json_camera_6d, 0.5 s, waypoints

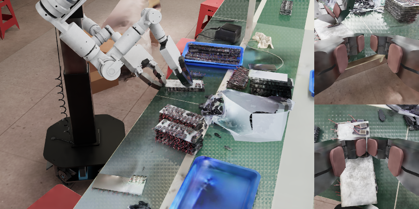R 178 -106 2098, 50 75 43, -17 57 -80, 13. L 28 -99 2095, 66 71 -23, -67 44 -59, 25. Base. Camera 1131, 0 -83 -56
{"right": {"position": [0.178, -0.106, 2.098], "rotation": [0.847, -0.333, -0.414, -0.168, 0.571, -0.804], "gripper": 0.013}, "left": {"position": [0.028, -0.099, 2.095], "rotation": [0.324, -0.547, -0.772, -0.675, 0.439, -0.594], "gripper": 0.025}, "base": [0.000, 0.000, 0.000]}

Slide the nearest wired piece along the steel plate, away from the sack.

{"right": {"position": [0.150, -0.110, 2.104], "rotation": [0.847, -0.334, -0.414, -0.168, 0.571, -0.804], "gripper": 0.013}, "left": {"position": [0.028, -0.099, 2.095], "rotation": [0.324, -0.546, -0.773, -0.675, 0.439, -0.593], "gripper": 0.024}, "base": [0.000, 0.000, 0.000]}
